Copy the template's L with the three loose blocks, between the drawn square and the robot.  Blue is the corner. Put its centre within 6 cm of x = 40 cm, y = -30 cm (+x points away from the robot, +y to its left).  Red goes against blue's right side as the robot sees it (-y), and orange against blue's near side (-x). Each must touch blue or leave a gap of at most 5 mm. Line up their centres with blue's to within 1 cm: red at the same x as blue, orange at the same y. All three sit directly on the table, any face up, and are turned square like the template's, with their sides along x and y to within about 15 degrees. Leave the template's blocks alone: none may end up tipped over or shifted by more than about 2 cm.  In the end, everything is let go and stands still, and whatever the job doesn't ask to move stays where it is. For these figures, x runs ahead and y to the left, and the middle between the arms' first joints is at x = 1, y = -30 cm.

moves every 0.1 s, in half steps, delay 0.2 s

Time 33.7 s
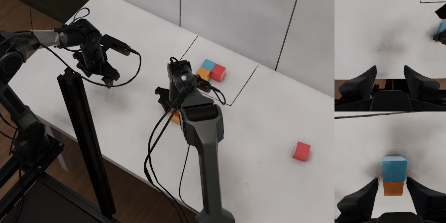C557 R509811453501600498584498446072 L448783467505600504584498446072

R568434477500496500500
R552458476
R555472473
R563476470497496500500
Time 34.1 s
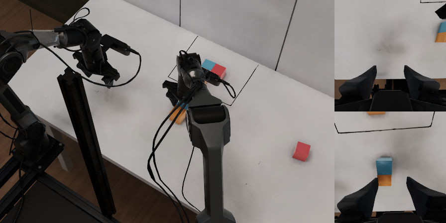C557 R517801452501600500585499447072 L448783467505600504584498446072

R572476466498492501500
R561478474
R559482475
R564482475501496502500
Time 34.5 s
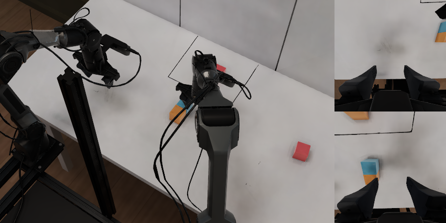C557 R528798447501600497586498449072 L448783467505600504584498446072

R571482474501494502500
R556484481
R557486479503496500500
R563486477504494502500
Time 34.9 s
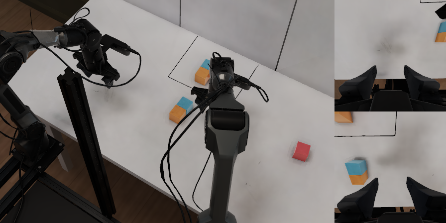C557 R539796442501600496587497451072 L448783467505600504584498446072

R572486476504494502500
R558488481
R558488481503496500500
R562490479
